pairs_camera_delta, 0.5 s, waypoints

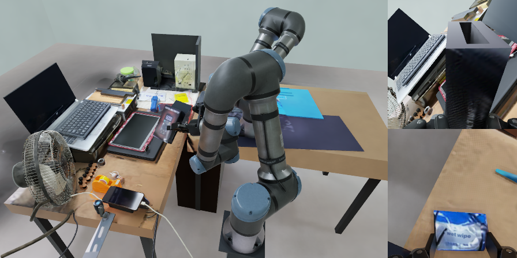R 110 -1 1386, 1 77 64, -28 -61 74, 65. L -103 -2 1166, -85 3 52, 52 19 83, 35. Camera 899, 0 -77 -64

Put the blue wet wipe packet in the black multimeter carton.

R: position x=-48 y=-109 z=-100 rotation rx=+10.1 ry=+1.4 rz=-20.1 grip=-10 | L: position x=+0 y=+8 z=-1 rotation rx=+4.7 ry=+1.0 rz=+3.1 grip=-20
